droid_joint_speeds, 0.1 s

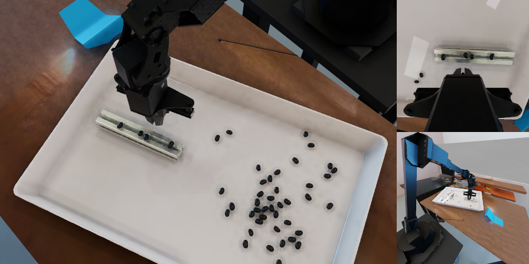R joints -5 23 3 0 64 -31, 366 -37 45, -1 0 -100, 42 -91 0, 5. Camera 516 209 533, -31 -35 -89, -74 67 0

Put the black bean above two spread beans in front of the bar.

[-0.07, 0.15, 0.01, -0.04, -0.16, 0.00, 0.98]
